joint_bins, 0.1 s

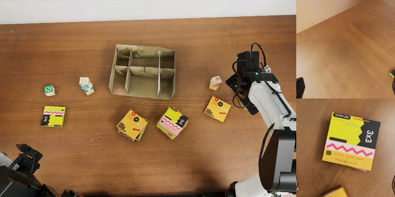R joints -5 97 65 -41 21 53, 353 -335 91, 22 -39 -90, -87 -50 0, 100. L joints 52 21 23 -32 0 0, 135 429 175, 52 70 -50, 80 -60 0, 100. Camera 32 33 899, 37 -2 -93, -3 -100 1

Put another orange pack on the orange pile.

127 132 128 130 129 129 254 128 128 128 128 128 128 255
